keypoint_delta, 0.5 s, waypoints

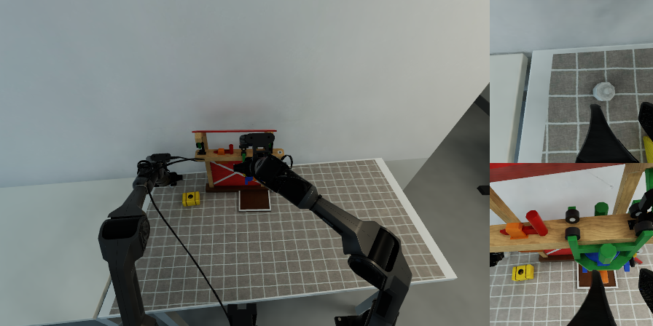R 37 570 503, -3 70 72, 100 0 5, 32. L -318 820 633, -3 87 48, 100 -1 7, 40. Camera 889, 0 75 67, 100 0 0

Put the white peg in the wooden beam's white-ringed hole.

R500500500505500501496500500 L499542526504498504495498504
